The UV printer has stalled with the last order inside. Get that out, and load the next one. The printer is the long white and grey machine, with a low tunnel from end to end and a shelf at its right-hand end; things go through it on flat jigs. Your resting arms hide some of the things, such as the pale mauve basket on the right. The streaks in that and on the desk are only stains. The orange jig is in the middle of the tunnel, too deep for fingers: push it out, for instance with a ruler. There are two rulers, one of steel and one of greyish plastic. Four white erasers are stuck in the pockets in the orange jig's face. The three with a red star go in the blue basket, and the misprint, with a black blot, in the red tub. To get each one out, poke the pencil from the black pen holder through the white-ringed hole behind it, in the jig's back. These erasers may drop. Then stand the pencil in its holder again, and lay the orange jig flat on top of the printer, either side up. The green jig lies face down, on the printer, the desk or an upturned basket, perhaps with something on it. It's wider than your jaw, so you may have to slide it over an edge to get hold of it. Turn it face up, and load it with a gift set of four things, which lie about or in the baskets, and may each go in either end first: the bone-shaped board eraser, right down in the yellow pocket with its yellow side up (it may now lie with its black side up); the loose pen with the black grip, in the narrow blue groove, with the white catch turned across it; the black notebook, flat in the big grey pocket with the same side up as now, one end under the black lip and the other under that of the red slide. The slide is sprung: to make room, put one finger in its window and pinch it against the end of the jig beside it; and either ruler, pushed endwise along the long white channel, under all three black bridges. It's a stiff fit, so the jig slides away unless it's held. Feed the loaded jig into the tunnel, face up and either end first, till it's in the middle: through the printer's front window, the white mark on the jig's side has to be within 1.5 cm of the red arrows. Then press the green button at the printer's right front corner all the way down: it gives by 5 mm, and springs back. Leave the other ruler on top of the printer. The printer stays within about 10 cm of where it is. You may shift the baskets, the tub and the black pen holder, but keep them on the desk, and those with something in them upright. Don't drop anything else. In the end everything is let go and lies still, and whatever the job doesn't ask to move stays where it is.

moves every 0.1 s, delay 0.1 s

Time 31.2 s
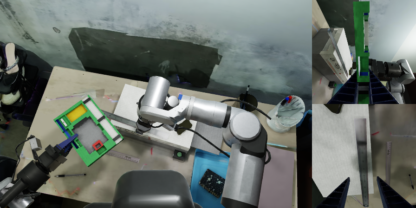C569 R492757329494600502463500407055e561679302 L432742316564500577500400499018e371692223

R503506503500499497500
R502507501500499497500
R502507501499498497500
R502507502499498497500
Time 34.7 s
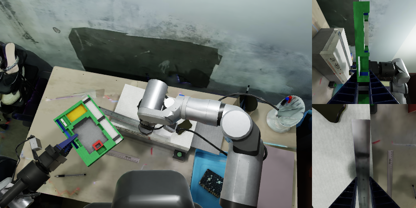C569 R497764327501600500463500407025e559674302 L432742316564500577500400500018e371692223

R528495483499504499500
R529495482500504499500
R529496483500504500500
R528497482500504500500
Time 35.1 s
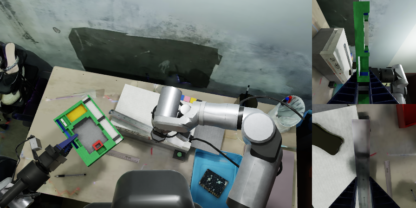C569 R509762320502600498456499410025e571670298 L432742316564500577500400500018e371692223

R530498482500505500500e528488487
R529499482499504500500e526489486
R529499482499503500500
R529500481500504500500
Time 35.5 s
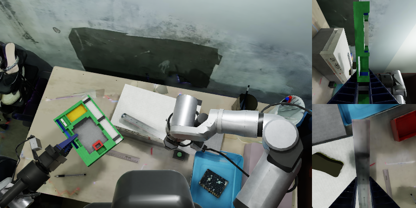C569 R521761312502600498451499413025e582666292 L432742316564500577500400500018e371692223

R529501482500504500500
R528502482499503500500 L512507505500498500490
R529502482500503500500 L524514511500496500490
R529502482500504501500 L531514511500496499490
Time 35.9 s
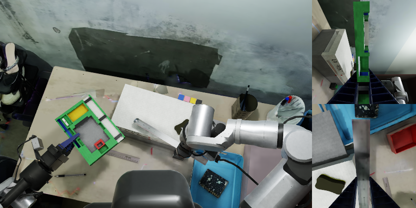C569 R533761305501600497446498416025e593664284 L434745318562501578501400500018e372696223

R529502481500504500500 L530514512501496499490
R529503482500504499500 L530515512501496499490
R528503482500504500500 L530514512501496499490
R529502482500504500500e523502470 L530513512501496499490
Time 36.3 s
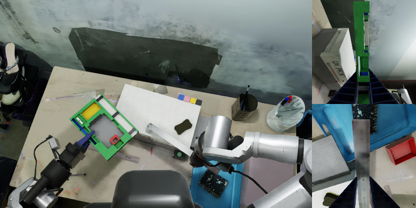C569 R545762297501600497441499419025e603663274 L446752322557500582501400500018e378712220

R530502481500503499500 L531514512501496499490
R529502483500503499500 L529515512500496499490
R516502490 L526516511500496499490
R504501496 L522515509501497500490
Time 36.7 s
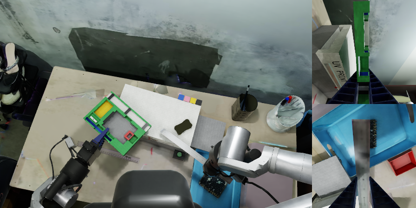C569 R556763289502600497437499422025e610663262 L459759327551499586500400499018e388728218

L518514507500498500490
L514511506
L511508505500498500490
L507505503
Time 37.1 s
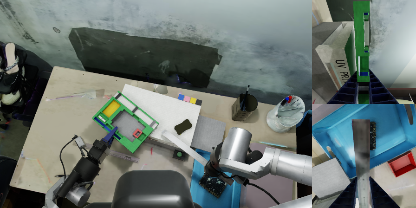C569 R556763289502600497438499422025e611663261 L465763330549499587500400499018e395735219

L504505501
L502507500
L503507500
L502506500
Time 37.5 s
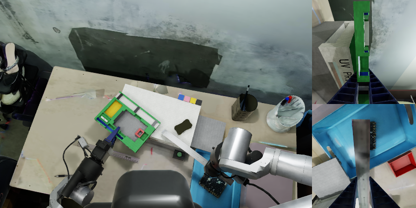C569 R556763289502600497437499422025e611663261 L466766330548499588500400499018e398738219

L502505500
L502505500
L502505500
L502503500
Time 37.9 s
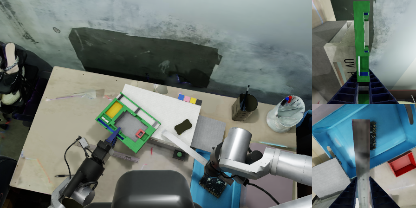C569 R556763289502600497437499422025e611663261 L467769330548499588500400499018e399738220

hold
hold
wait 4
R498500502
R496501504
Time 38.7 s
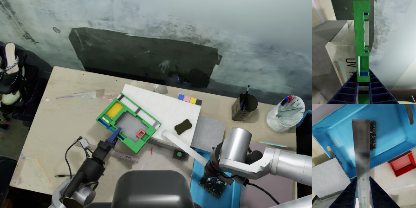C569 R556763289502600497437499422025e610663261 L467769330548499588500400499018e399739220

R495501505501500499500
R495501505
R495501504
R495501504
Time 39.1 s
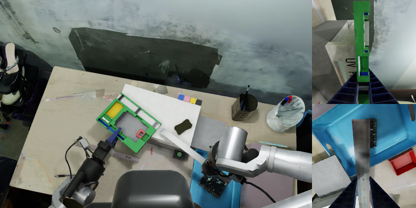C569 R554763291503600498437500422025e609664264 L467769330548499588500400499018e399739220

R495500505
R495500505501500500500
R495501505
R494501504501500499500
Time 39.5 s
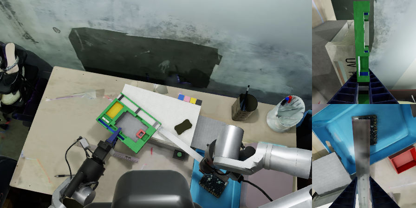C569 R552764293503600498437500422025e608664267 L467769330548499588500400499018e399739220

R494501505
R496500504
R500502503
R502505503
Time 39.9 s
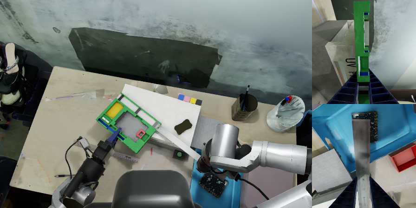C569 R550764294504600499437502422025e606665269 L467769330548499588500400499018e399739220

R502505502
R502506501
R502506501
R503506501
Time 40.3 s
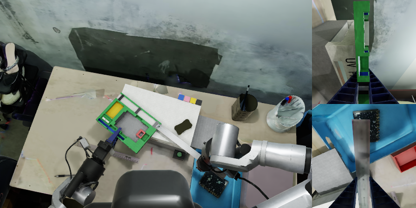C569 R551766295503600500437502422025e606665270 L467769330548499588500400499018e399739220

R501505500
R499505499
R497504501
R496502502
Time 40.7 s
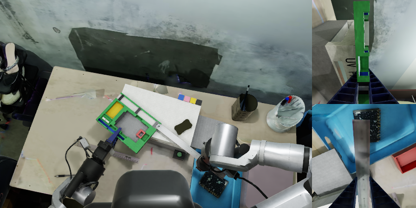C569 R550768296504600499437502422025e606666271 L467769330548499588500400499018e399739220

R495501503
R495500504
R495500504
R495500504
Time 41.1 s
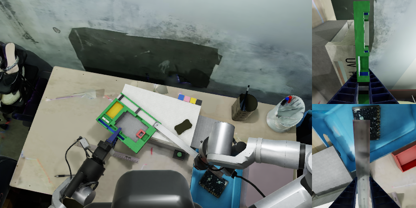C569 R548768297504600499437502422025e604667274 L467769330548499588500400499018e399739220

R495500504
R495500504
R494499504
R494499504
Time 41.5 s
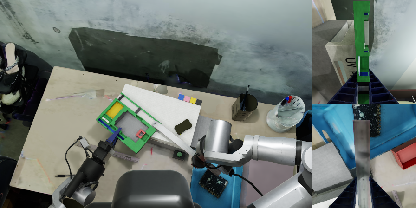C569 R546768299504600499437502422025e603667276 L467769330548499588500400499018e399739220

R495500504
R498500502
hold
hold
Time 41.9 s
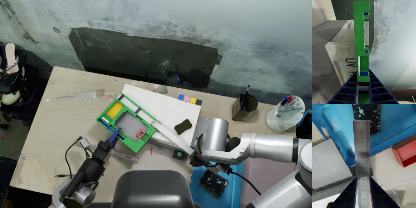C569 R545768300504600499437502422025e602667277 L467769330548499588500400499018e399739220

hold
R506493495499500499500
R511487491498500497500
R510490491498500497500
R506496494
R505498495
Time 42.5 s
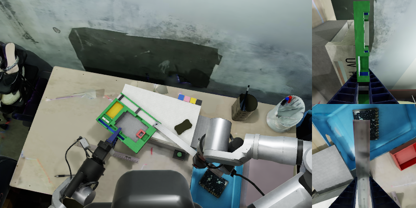C569 R548765297507600497437502422025e603666275 L467769330548499588500400499018e399739220

R505499495
R506499495499499499500
R506499495
R504499495
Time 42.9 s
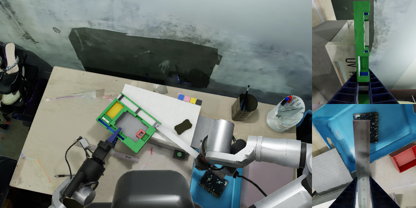C569 R550764295507600496438502422025e604665273 L467769330548499588500400499018e399739220

R502500497
R501501498
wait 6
R501502500
R501504500500501499500
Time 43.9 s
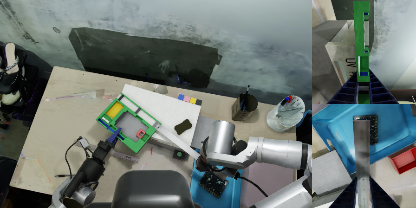C569 R551764294508600496438502422025e604665273 L467769330548499588500400499018e399739220

R501505499
R501506499
R501506500
R501506501
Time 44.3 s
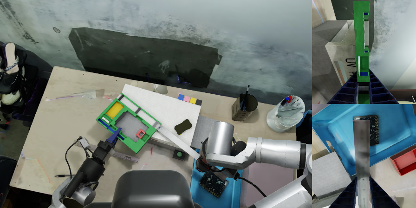C569 R551766294508600496437502422025e604666273 L467769330548499588500400499018e399739220

R500505502
R500505502
R499504502
R499503501
